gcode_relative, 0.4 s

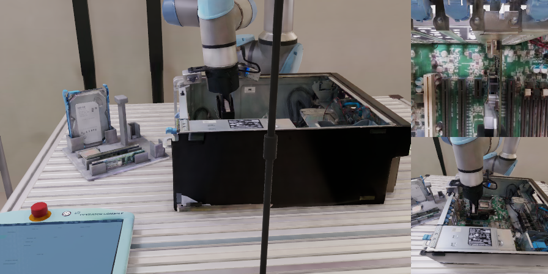R 440 -99 84, 3 10 -99, -100 6 -2, 15. Camera 1336 -261 463, -92 11 -39, 12 99 -1

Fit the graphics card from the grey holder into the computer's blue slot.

G91 G1 X0.1 Y0.0 Z0.0 A0.0 B0.0 C0.0 S3.8
